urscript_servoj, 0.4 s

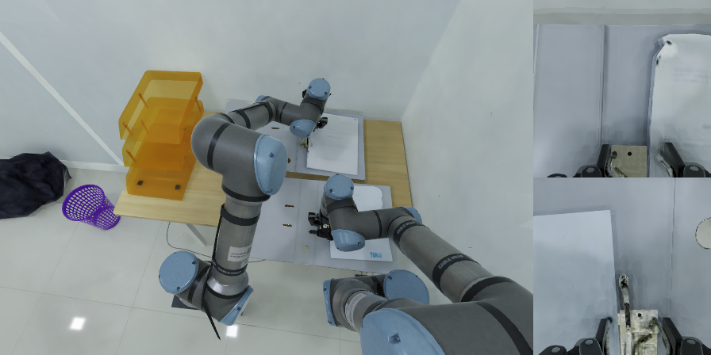R joints 101 -105 151 -136 -90 193, 231 -125 43, 0 0 -100, 4 100 0, 51. L joints -111 -128 -85 -44 100 -19, 669 -44 75, 28 8 -96, 0 -100 -8, 51. Camera -136 -15 1004, 50 12 -86, 10 -99 -7
servoj([1.7594, -1.8403, 2.6383, -2.3739, -1.5710, 3.3606]) # right
rq_move(108) # right
servoj([-1.9389, -2.2298, -1.4794, -0.7702, 1.7436, -0.3339]) # left
rq_move(107) # left

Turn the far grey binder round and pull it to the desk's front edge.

servoj([1.7600, -1.8274, 2.6459, -2.3913, -1.5710, 3.3612]) # right
rq_move(227) # right
servoj([-1.9122, -2.2711, -1.5173, -0.6773, 1.6785, -0.3261]) # left
rq_move(224) # left
